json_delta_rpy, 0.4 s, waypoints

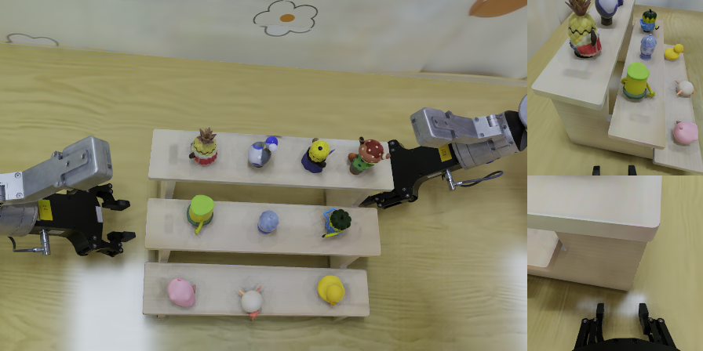R 464 -122 37, -10 74 -66, 99 13 0, 43. L 399 228 68, 13 -74 -66, -98 -18 1, 35. Camera 147 207 864, 36 -19 -91, -6 -98 18

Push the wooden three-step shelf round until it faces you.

{"right": {"position": {"x": 0.1, "y": -26.7, "z": 17.8}, "rotation": {"roll": -5.6, "pitch": -1.1, "yaw": -4.4}, "grip": 0.87}, "left": {"position": {"x": 2.8, "y": 25.1, "z": 15.6}, "rotation": {"roll": 6.0, "pitch": 0.7, "yaw": -0.2}, "grip": 0.73}}
